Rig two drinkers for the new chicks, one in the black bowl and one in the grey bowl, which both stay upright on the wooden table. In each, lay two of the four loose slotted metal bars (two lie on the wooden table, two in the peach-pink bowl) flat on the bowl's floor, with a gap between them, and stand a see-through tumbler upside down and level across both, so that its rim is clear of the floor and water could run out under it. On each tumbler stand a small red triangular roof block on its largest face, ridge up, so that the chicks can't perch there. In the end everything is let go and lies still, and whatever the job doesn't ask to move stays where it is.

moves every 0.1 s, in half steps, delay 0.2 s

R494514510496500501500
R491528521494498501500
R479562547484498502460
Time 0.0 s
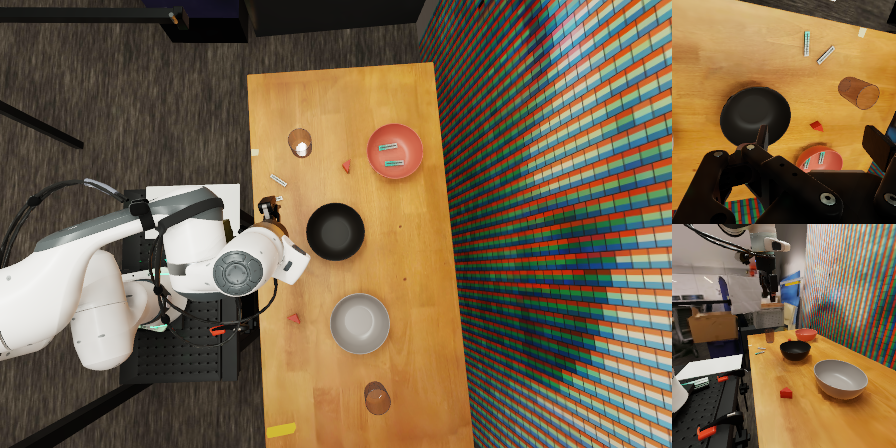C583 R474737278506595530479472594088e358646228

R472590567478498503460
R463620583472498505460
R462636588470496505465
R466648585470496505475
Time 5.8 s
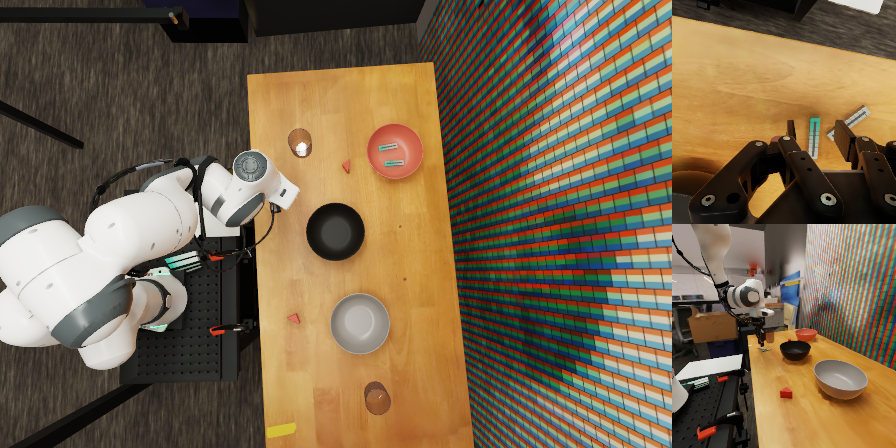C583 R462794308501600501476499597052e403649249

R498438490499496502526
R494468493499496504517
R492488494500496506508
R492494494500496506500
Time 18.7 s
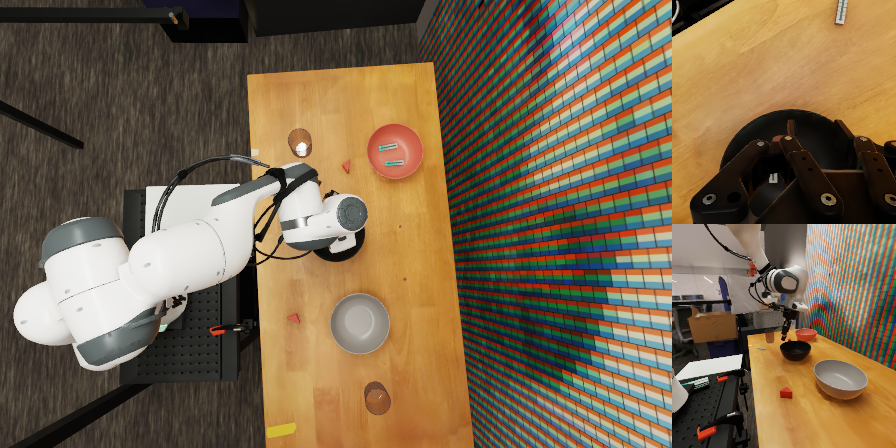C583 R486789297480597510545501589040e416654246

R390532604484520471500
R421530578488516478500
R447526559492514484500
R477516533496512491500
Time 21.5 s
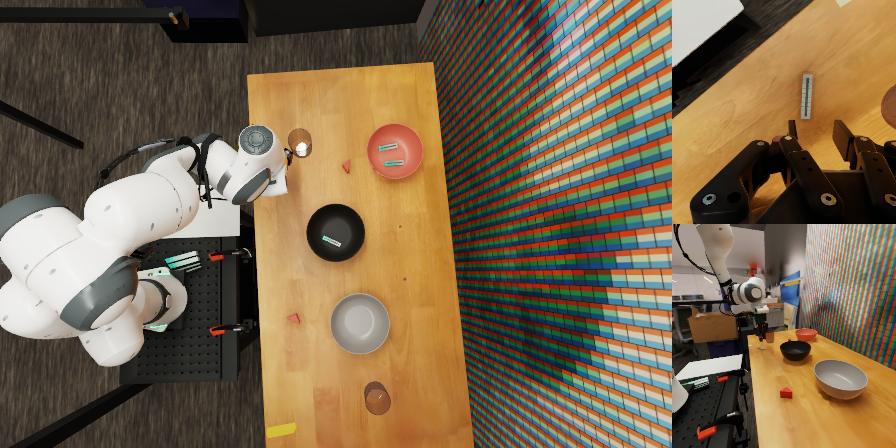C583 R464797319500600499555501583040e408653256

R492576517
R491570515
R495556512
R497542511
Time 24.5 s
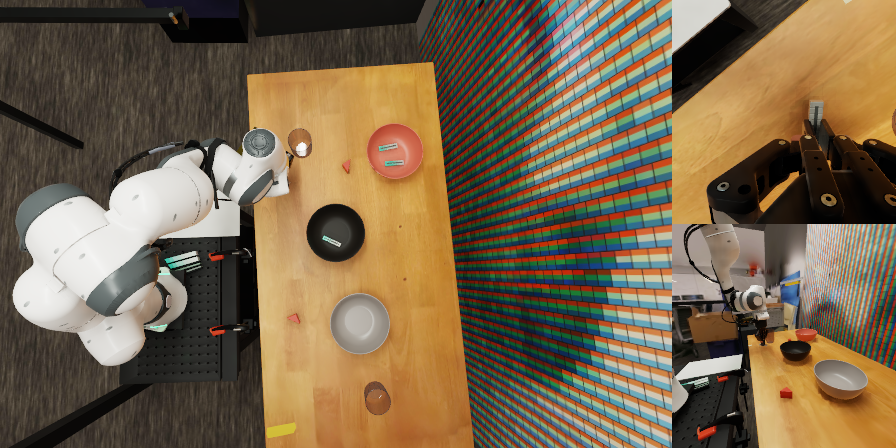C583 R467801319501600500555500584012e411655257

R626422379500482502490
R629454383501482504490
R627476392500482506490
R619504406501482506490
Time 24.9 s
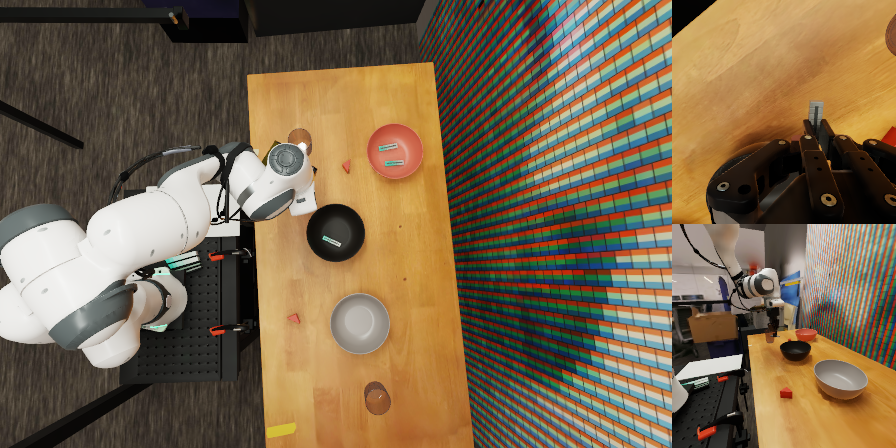C583 R488787301502600499549500587012e409651249

R614528422501482506490
R577566446502486508490
R547594465502490508490
R519606485501494506490
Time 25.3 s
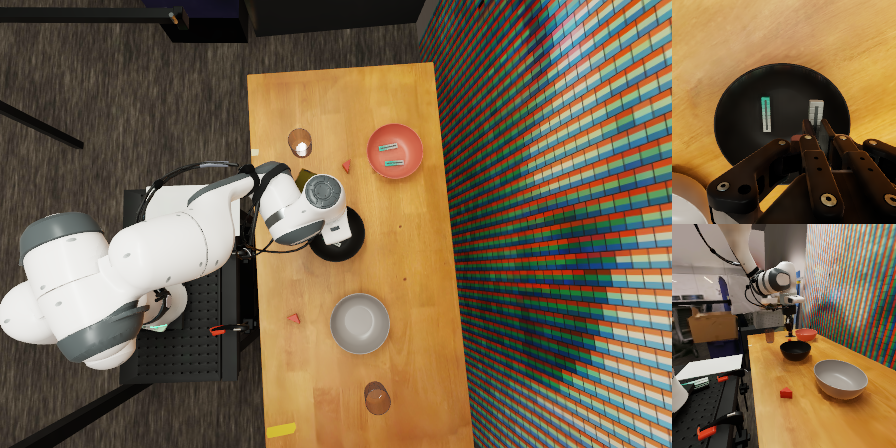C583 R505787286502600498543500590012e415654247

R507606496503494503490
R504590499
R504574499
R510554506
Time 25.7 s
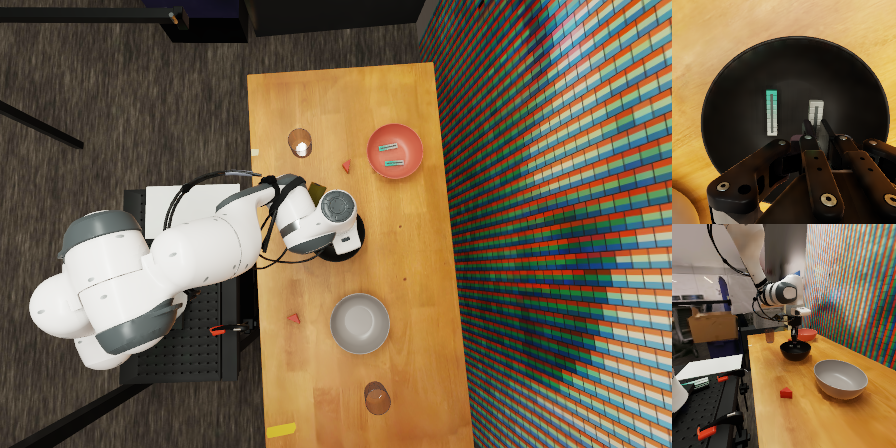C583 R506802284499600499542501591012e425660248

R512540514
R514524513
R511512512
R508504506
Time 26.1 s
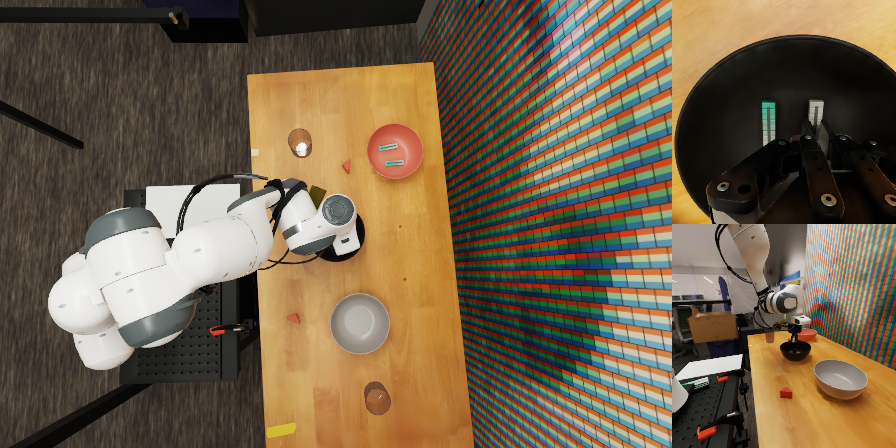C583 R506810285499600500541501591012e429664250

R507502502
R506500500
R504502501
R504502501
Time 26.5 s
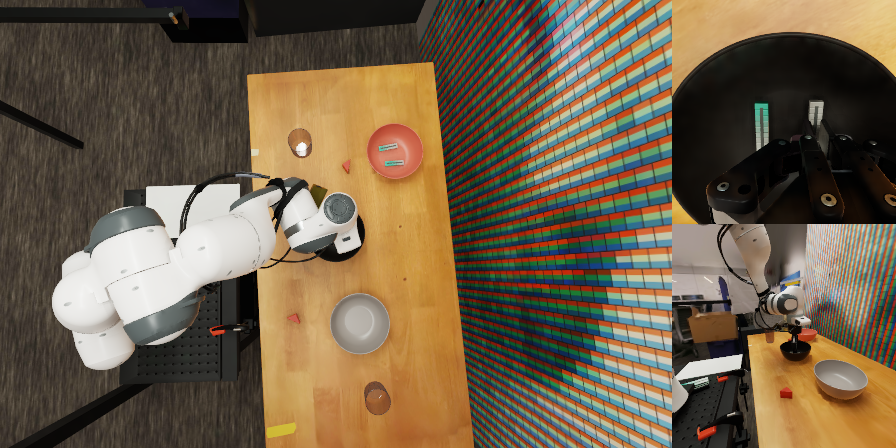C583 R507810286499600500541501591012e430664250

hold
hold
hold
hold
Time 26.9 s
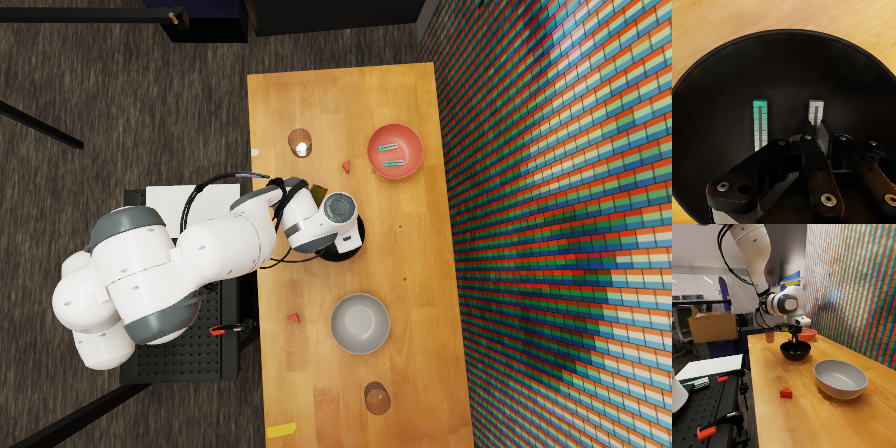C583 R507810286500600499540501592012e430665250

hold
hold
R500498500500502500514
R500498500500502500511
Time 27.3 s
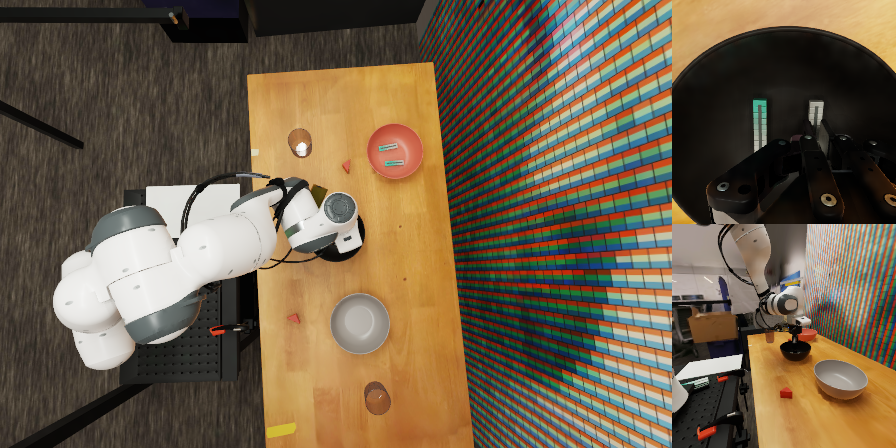C583 R507810286500600499540501592012e430665251

R500498500500502500511
hold
R498476500
R498452500
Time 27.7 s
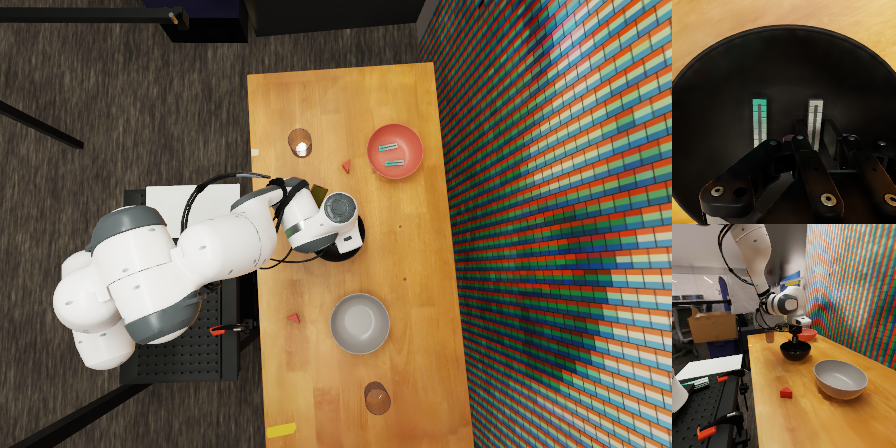C583 R507810286500600499540501592023e430665250

R499402504500500500500
R495356505
R519354551500484498500
R542372595501470496500
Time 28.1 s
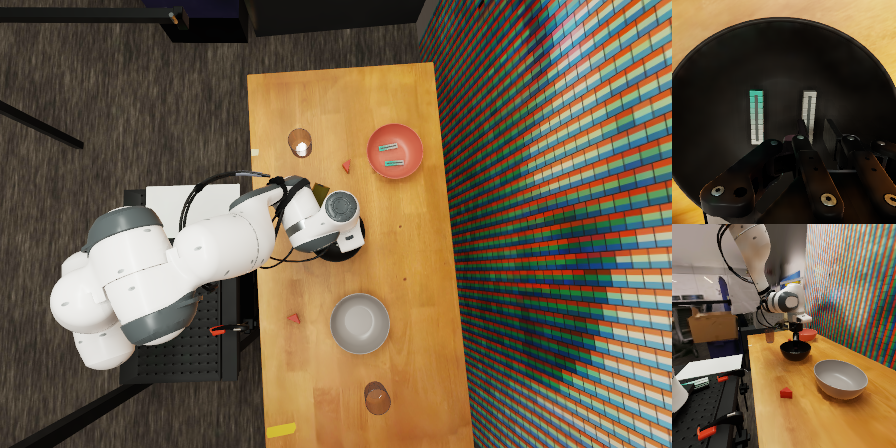C583 R510803286501600499540500592023e428663250

R563418635501458496506
R578458654501452496506
R591492658501450496505
R604514659501450496500
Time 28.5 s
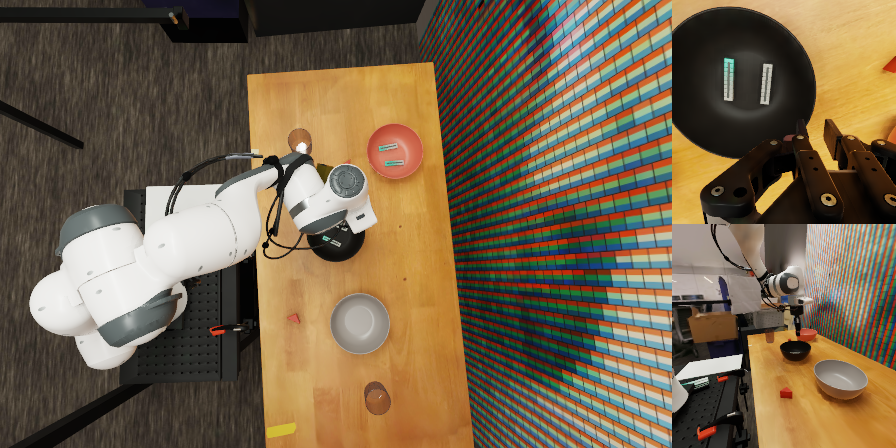C583 R518785302507600501523498597029e425661252

R612526659501450496500
R617530660502450493500
R612530651503454495500
R606532642503458495500
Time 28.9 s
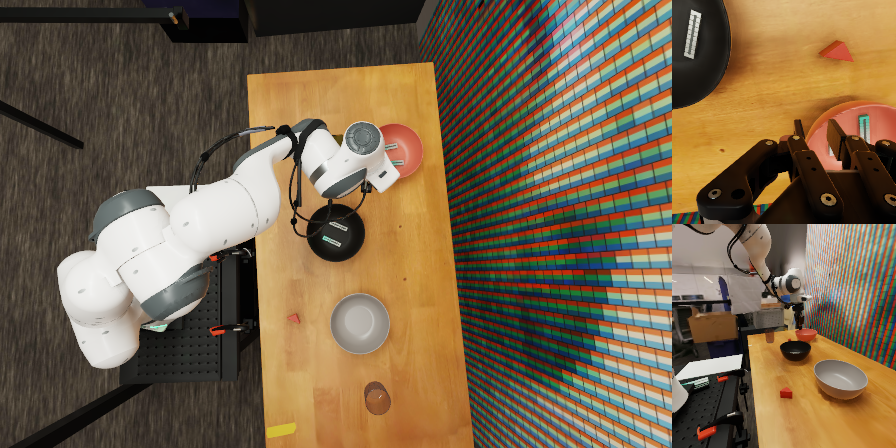C583 R531785325511599504498496600029e433673261

R588530612503468497500
R571528587504476499500
R550520551502484501500
R534510527502492501500
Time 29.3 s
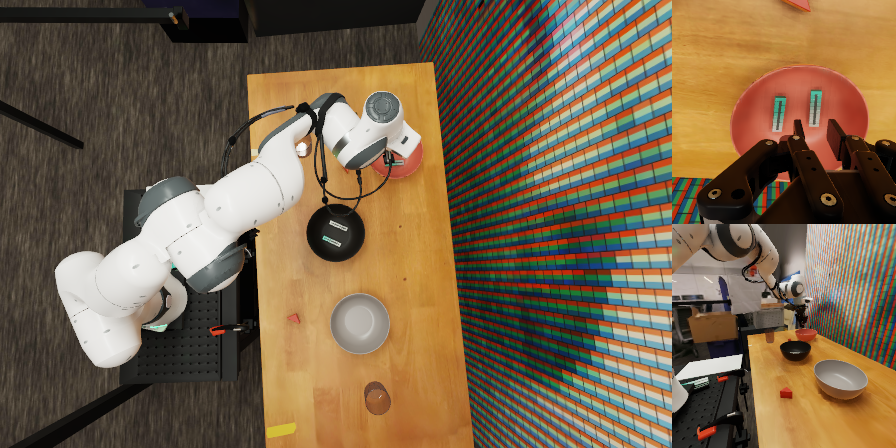C583 R542789343514599507479496598029e441689269

R521500511
R514494505
R507492502
R502494501
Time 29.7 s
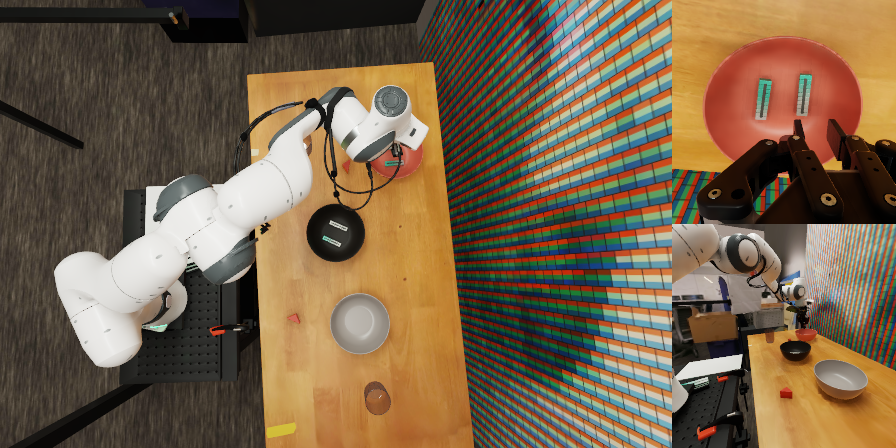C583 R546791347514599508476495597029e444697271

hold
hold
R501502498
R501502496
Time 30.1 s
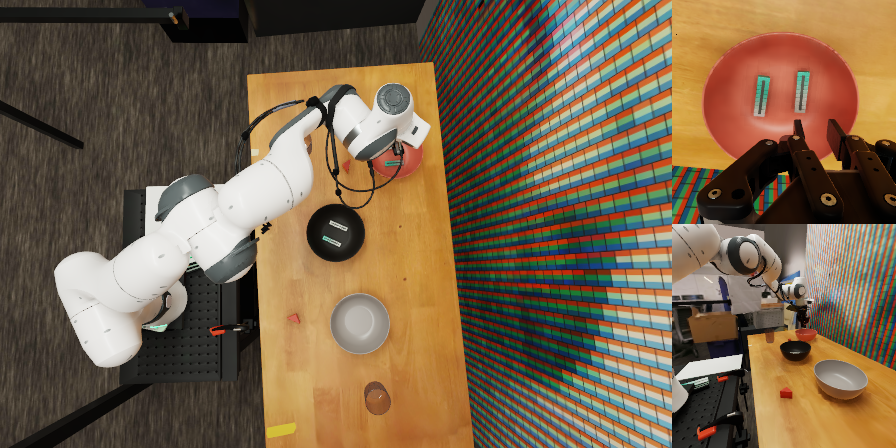C583 R546790347513599508476495597029e444698271

hold
hold
hold
hold
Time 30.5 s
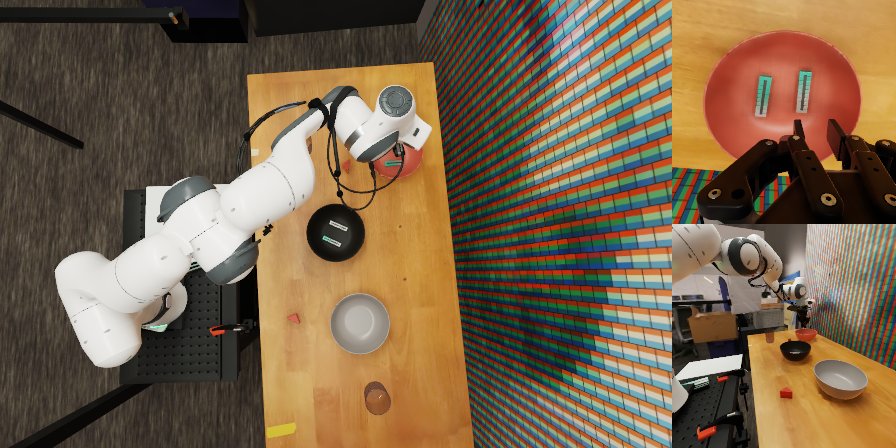C583 R547791347513599509476494597029e445698271

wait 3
R502516500
R504534501498502500500
R502556501498504500500
R503574503
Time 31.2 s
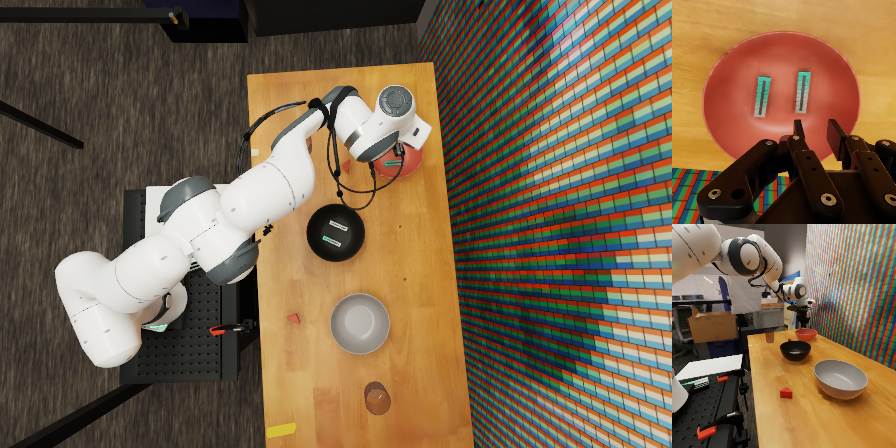C583 R547791347512599509476494597029e445699271

R505578505
R508574508501504496500
R508562508500504494500
R506550507500504494500
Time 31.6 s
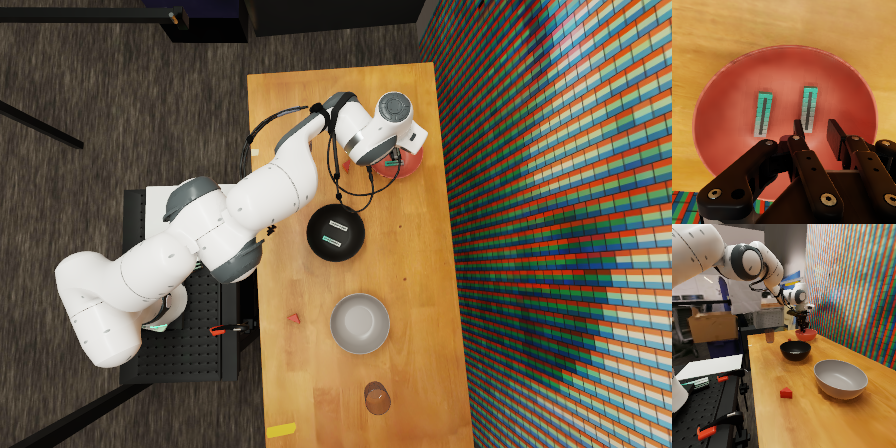C583 R545802346510599508476495597029e446703272

R505536505500504494500
R507526504500504494500
R507516502500506494500
R507510502499506494500
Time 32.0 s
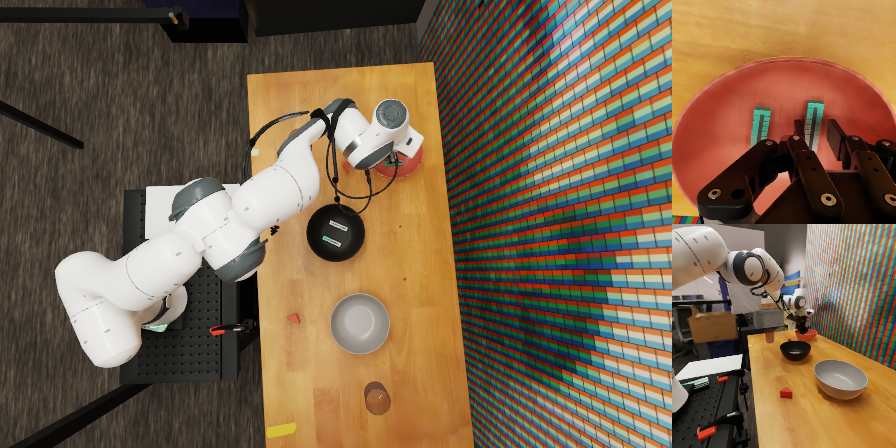C583 R544809346510599509476494597029e447707272

R506506500499506494500
R506504500499504494500
R506504500499504494500
R506504500499504494500
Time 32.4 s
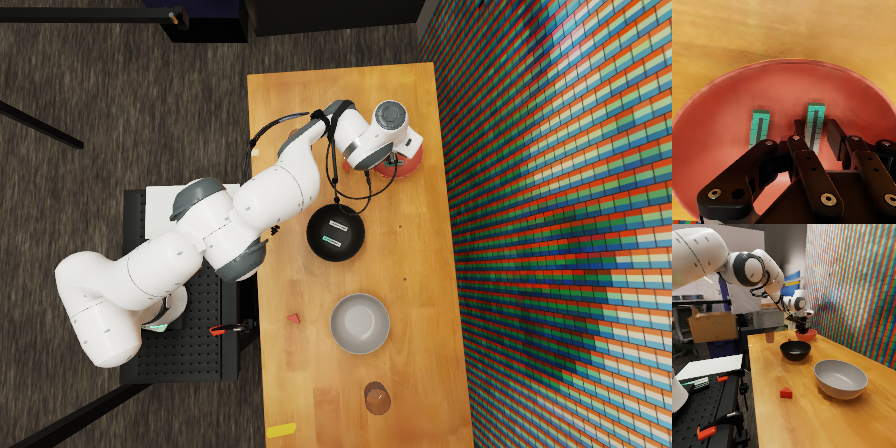C583 R544809347510599509476494597029e447707272

R504504501499504496500
hold
hold
hold
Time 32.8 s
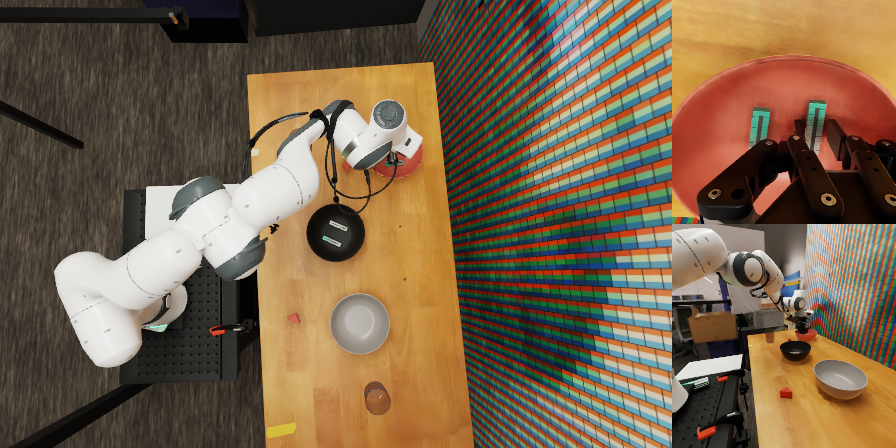C583 R545810347512599508477495597029e447707273

hold
hold
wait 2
R498500500500500500471
R498498500500500500471
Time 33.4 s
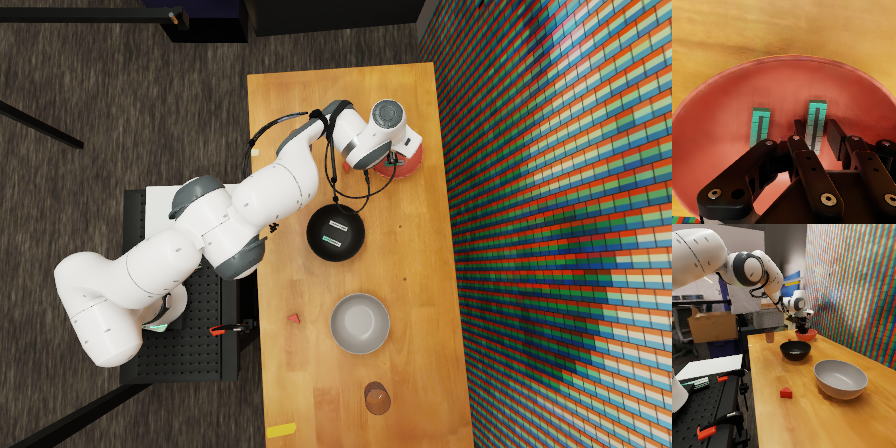C583 R545810347513599508478495597029e447707273

R498498500500500500473
R498498500500500500483
R498498500500500500485
R498498500500500500485
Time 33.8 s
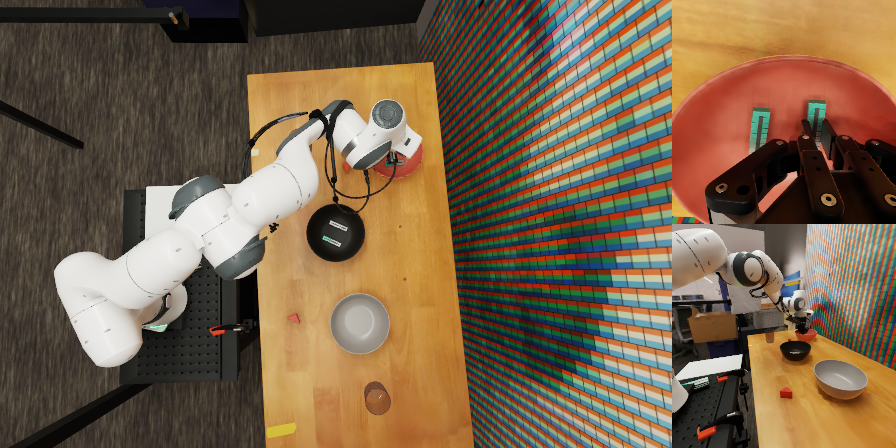C583 R545810347513599508478495597015e446707273

R498476499500500500485
R495454497
R491406490
R483366482500502502490
R473370424499514502490
R460392368497524505490
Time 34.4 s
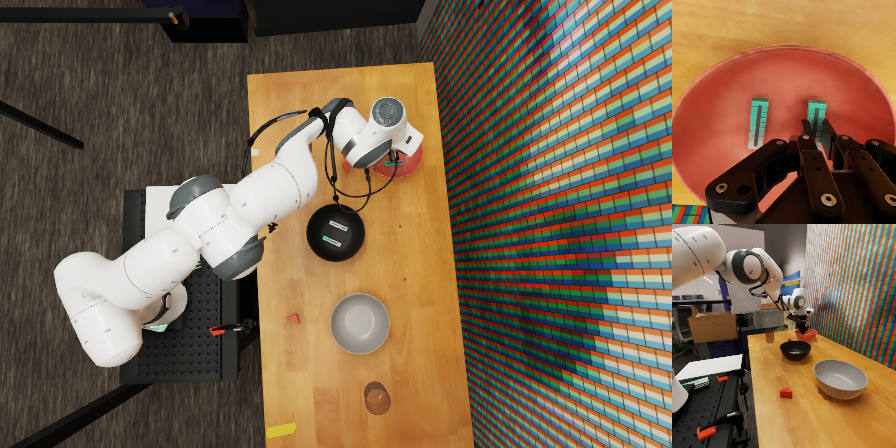C583 R547802348515598509477494597015e445701271

R452428318496532507490
R447456297496534507490
R441474292497536505490
R437480297497536505490
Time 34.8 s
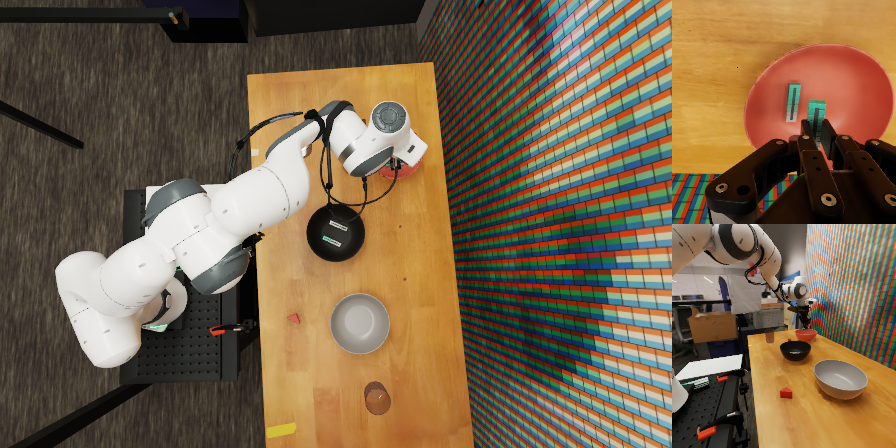C583 R546789329516599506491496599015e441685265

R435482306499536504490
R436480312499536502490
R440480317500536502490
R442482319500536502490
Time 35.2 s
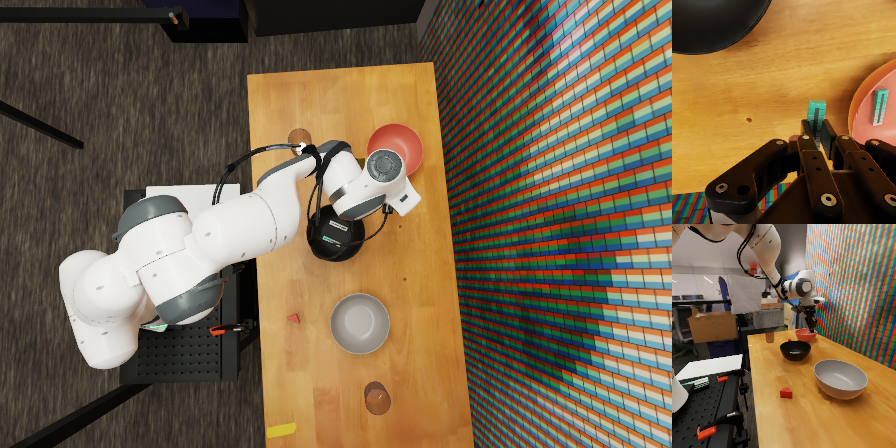C583 R542788299515599501510498599015e435671254

R445484322500536502490
R449486323500534502490
R452490326500534502490
R455492330500534502490
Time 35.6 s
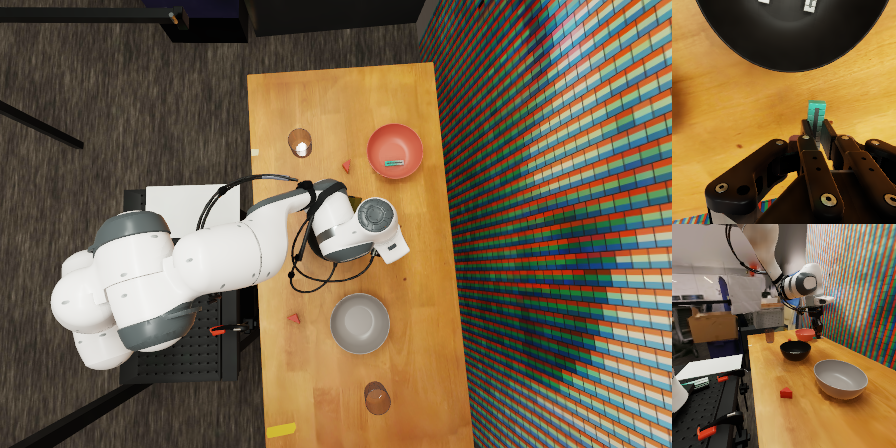C583 R536787270514599496529500596015e429663246

R459494331500534500490
R462496332502534500490
R465500346502532500490
R469502359502528500490
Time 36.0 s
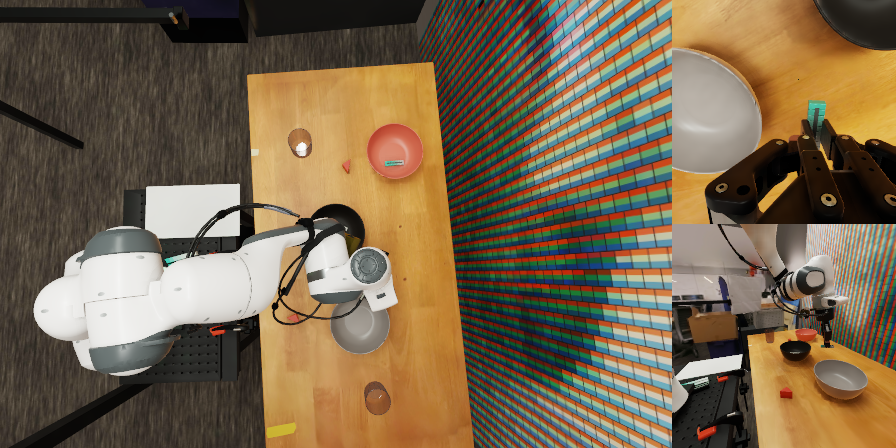C583 R532788242513599492546501589015e426659240

R476502397502520500490
R482502428502514500490
R490498468502506501490
R494494493
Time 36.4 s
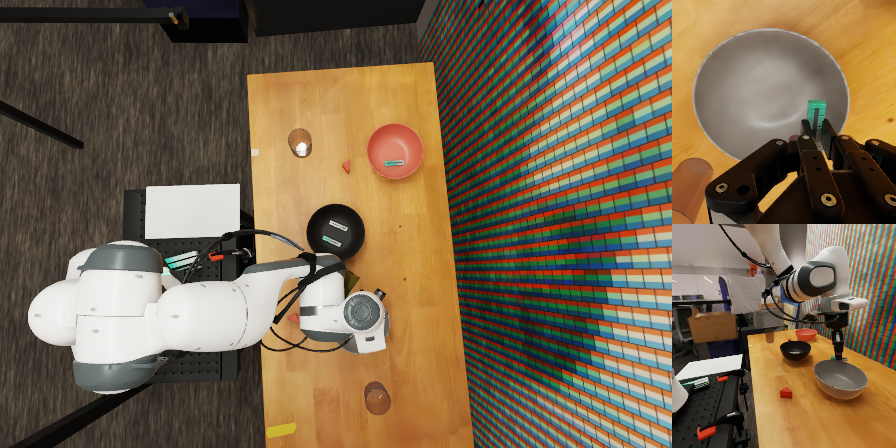C583 R528790221512599490559501581015e425658235

R498492507
R499492511
R499492511
R499492511
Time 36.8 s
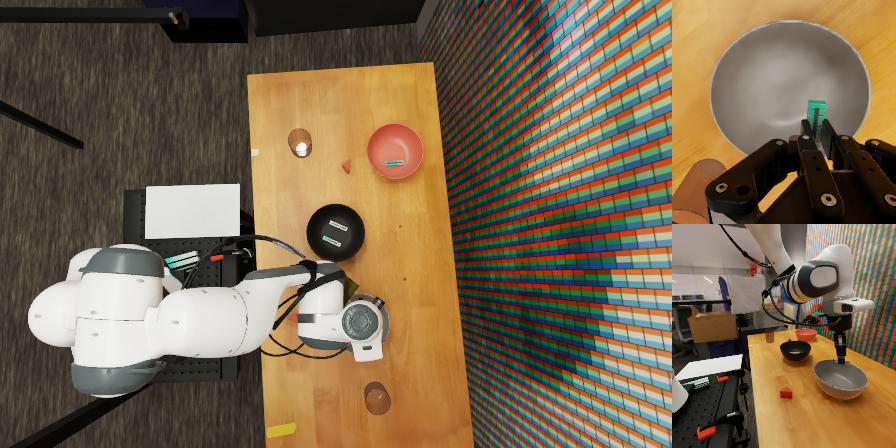C583 R527790219511599490560501580015e425658234

R498492509
R498492509
R497494505
R496498501
R495500497
R497502495
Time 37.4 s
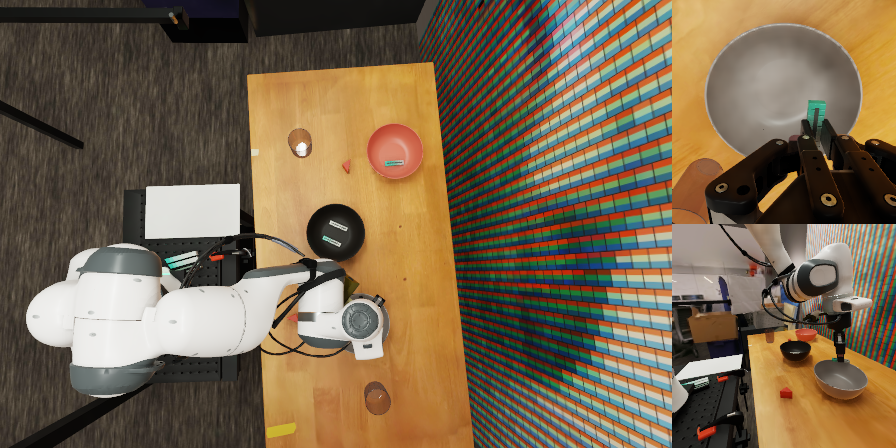C583 R527789220512599491559501581015e424657234

R499502496
hold
hold
hold
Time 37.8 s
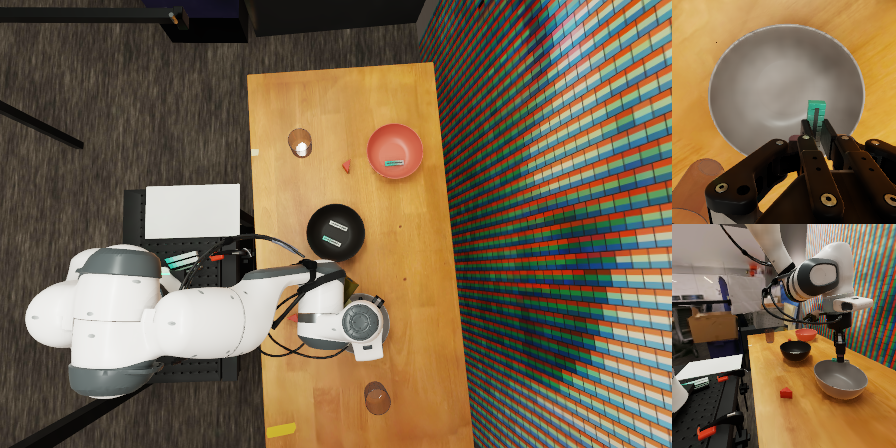C583 R527789220511599491559501581015e424657234

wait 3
R503518497
R503536495
R501560489
R500582485
R504590484
R509590487
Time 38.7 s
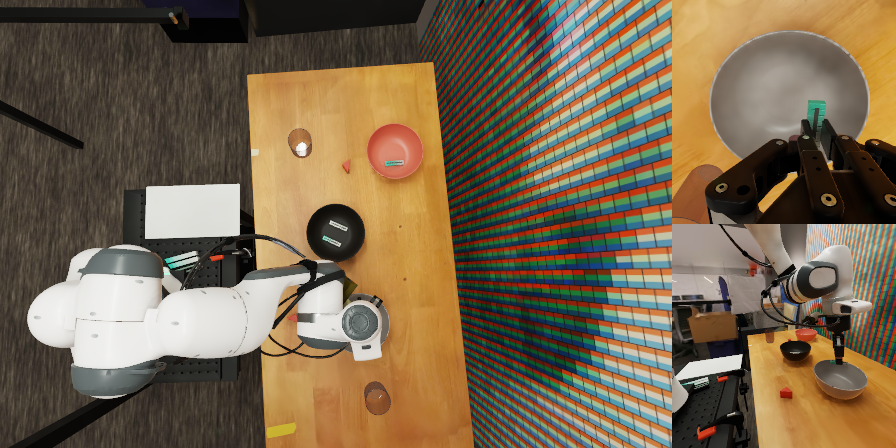C583 R525793219510599491559501581015e426659234

R511578495
R513566501
R518552508
R523540511
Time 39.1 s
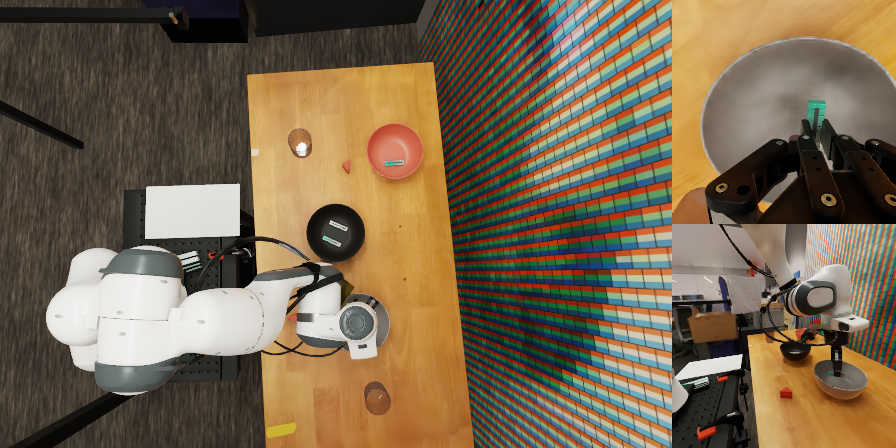C583 R524804218509599491559502581015e431663234

R525528508
R526520504
R525514500
R522512499
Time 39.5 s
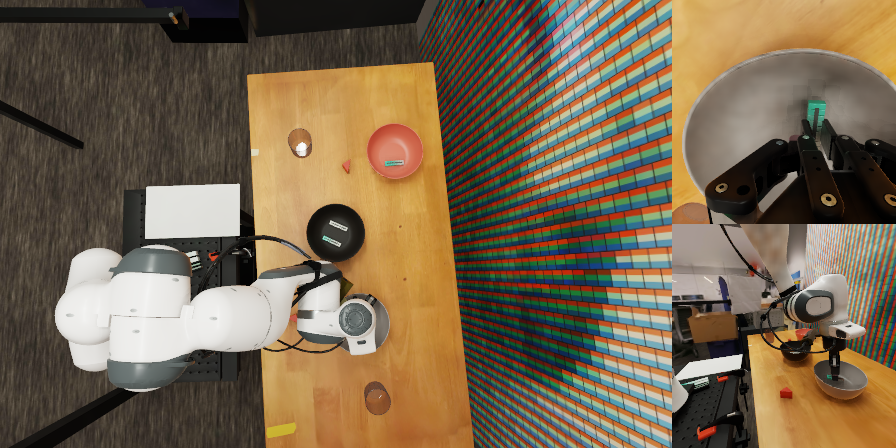C583 R524808220509599492559501581015e434665234

R522512499
R520512499
R518512499
R512510499
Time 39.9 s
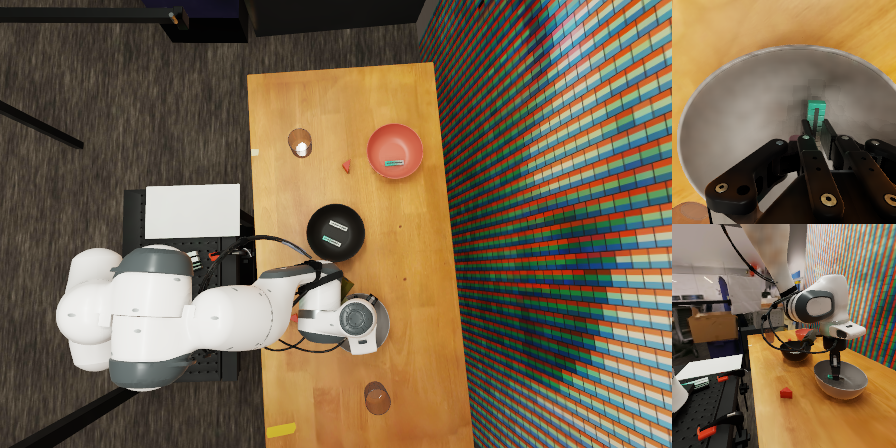C583 R525808220510599492559501581015e434665234

R506506500
hold
hold
R498496500
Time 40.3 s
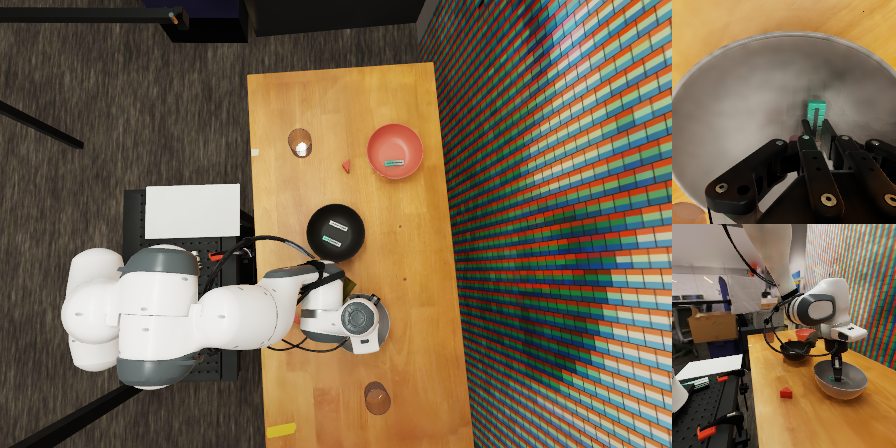C583 R527810220511599491558501581015e436667235

R498496500
R498496500
R498496499
R498496499
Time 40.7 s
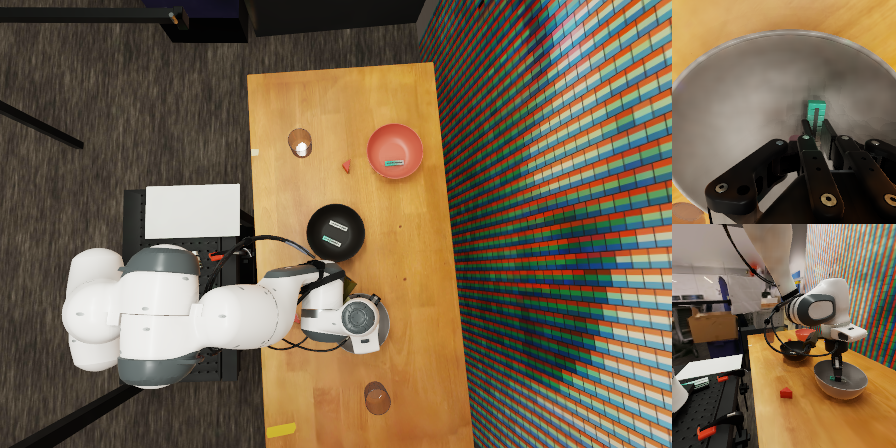C583 R527810220511599491559501581015e436667235

R497496497
R497498497
R496498499
R496498501
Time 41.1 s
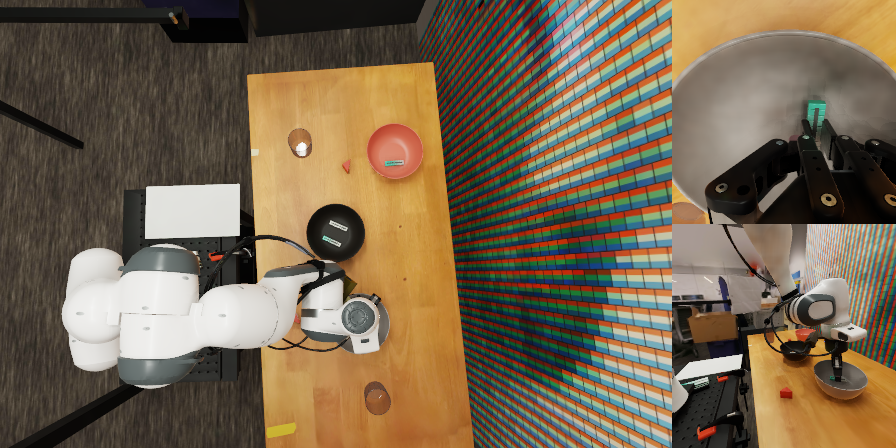C583 R527810220511599491559501581015e436667235

R496498501
R496498501
R496498501
R496498499
R496498501500500500514
R496498501500500500512
R496498501500500500512
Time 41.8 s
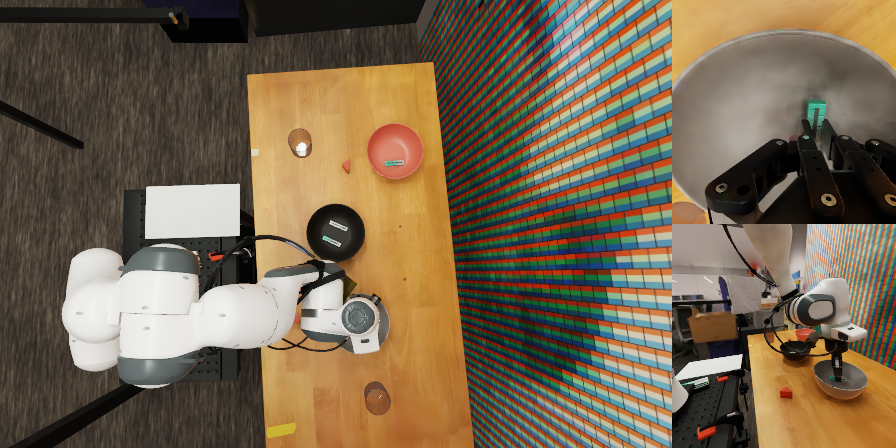C583 R527810220511599491559501581015e436667235

R496498501
R496476499
R498452499
R499404504
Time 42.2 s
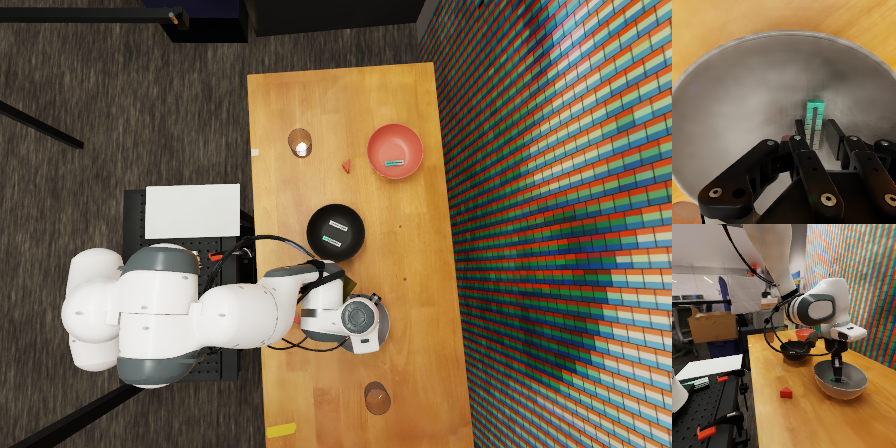C583 R527809220511599491559501581027e435666235

R497364511
R506372565500488500500
R513396616498480500500
R519438658498472500500
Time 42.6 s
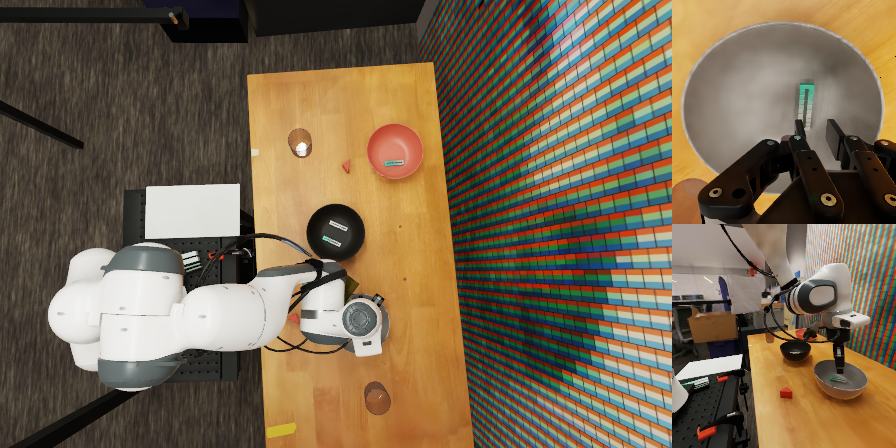C583 R529794222513599492559499581027e429661236

R525474681496470501500
R536494683496468501500
R545502678494470500500
R554508672494470500500
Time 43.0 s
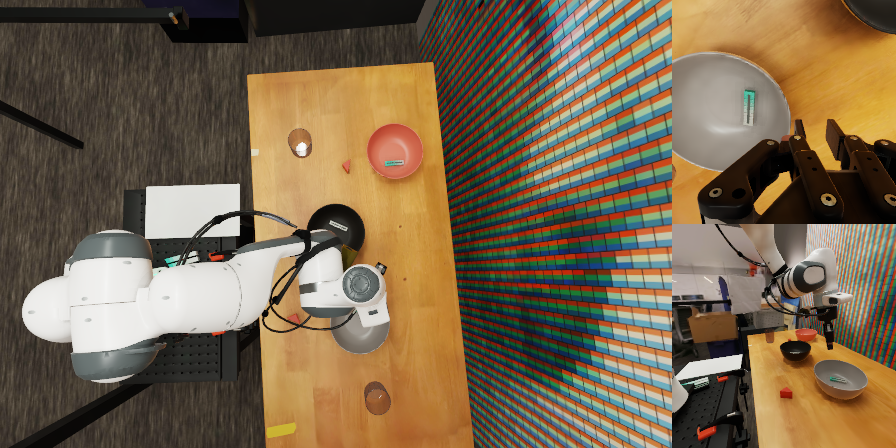C583 R530785248515599494546498589027e423657241

R559514671494470500500
R564522674494470500500
R567524675494470500500
R570528678494470500500
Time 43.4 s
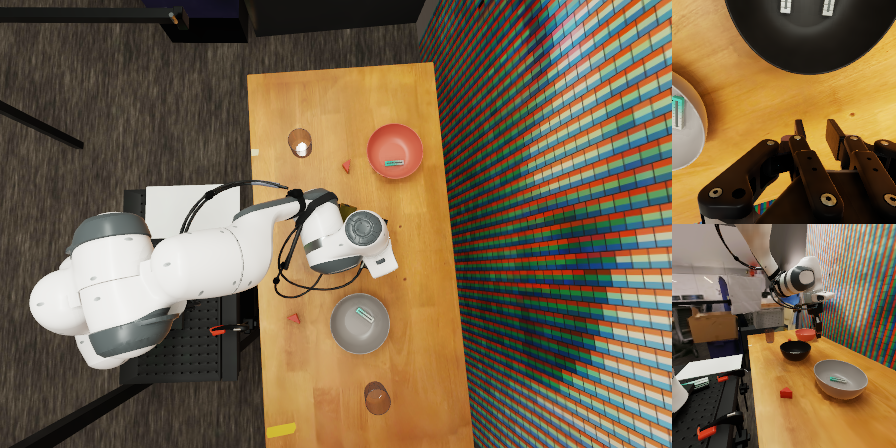C583 R534783275517598496532498595027e425661249

R570530680493470498500
R570534680495470497500
R573538682495470497500
R570542670496472499500
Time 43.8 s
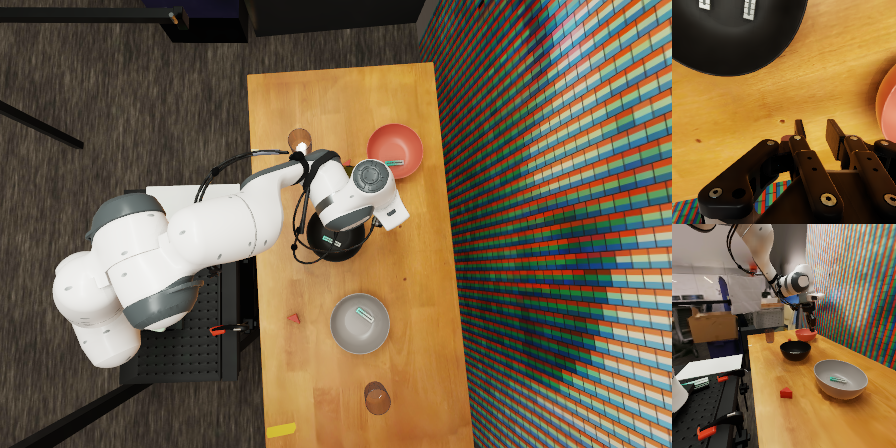C583 R540784303519598498516499599027e431669258

R569544658496474499500
R564544622496478499500
R558542591496482499500
R550536549498488499500
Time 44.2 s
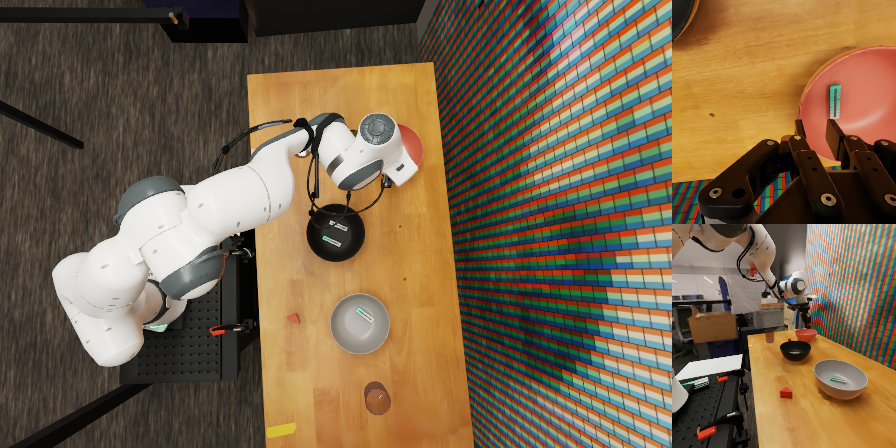C583 R544786327520598500505499600027e436680267

R541528523498492499500
R533522506498494499500
R527518499496494501500
R522516497496494501500
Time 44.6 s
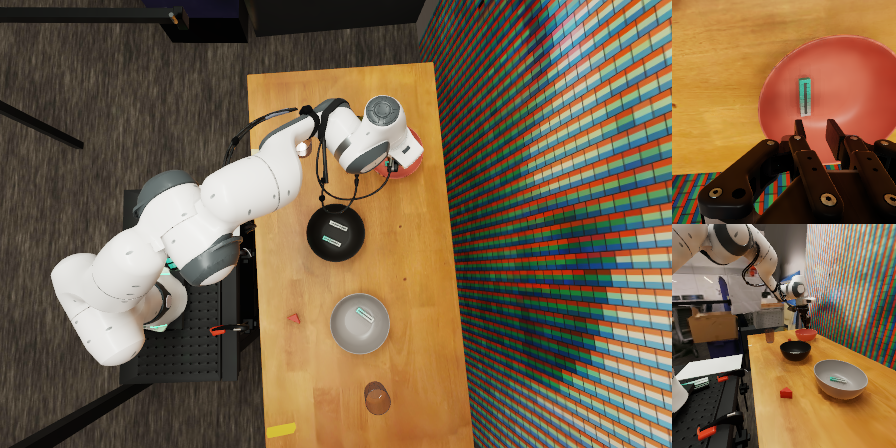C583 R548789334521598501502499600027e439687271

R520516497
R520514499
R516510500
R511502503
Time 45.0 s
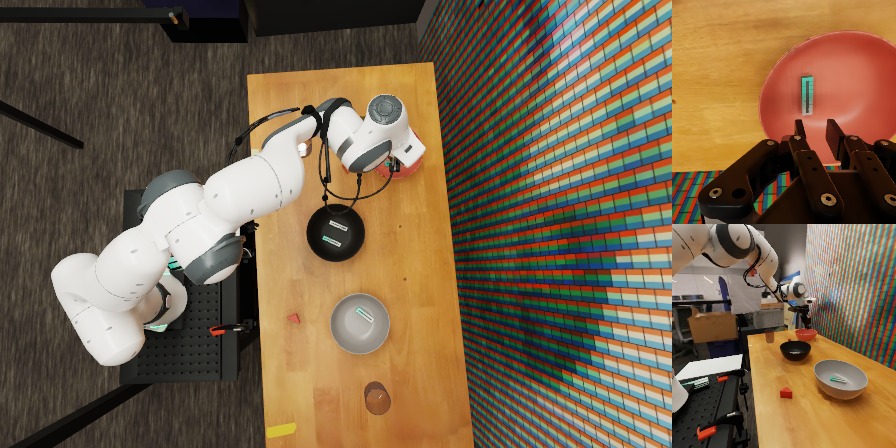C583 R549790333520598499500501600027e440690271

R505496503
R499492504
R497494503
R494496501
